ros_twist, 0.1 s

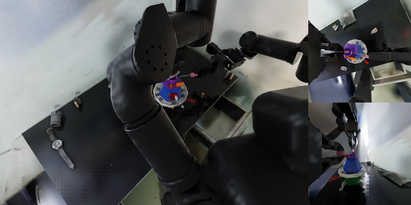R 458 22 203, -26 97 0, 0 0 -100, 16. L 446 147 242, -2 9 -100, -98 -20 0, 3. Camera -29 326 767, 54 -12 -83, -21 -98 1

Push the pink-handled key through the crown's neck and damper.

right_twist: {linear: {x: 0.000, y: 0.000, z: 0.000}, angular: {x: 0.00, y: 0.00, z: 0.00}}
right_gripper: {position: 0.000}
left_twist: {linear: {x: 0.000, y: 0.001, z: -0.015}, angular: {x: 0.00, y: 0.00, z: 0.00}}
left_gripper: {position: 0.000}
